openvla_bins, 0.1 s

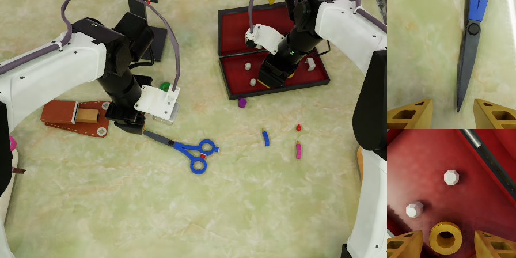R 183 -138 816, -25 29 92, 49 -79 38, 46. L -108 -23 726, 19 45 87, -26 88 -40, 36. Camera 707, 4 -42 -91

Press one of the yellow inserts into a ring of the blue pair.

128 128 128 128 128 128 125 128 128 128 128 128 128 98
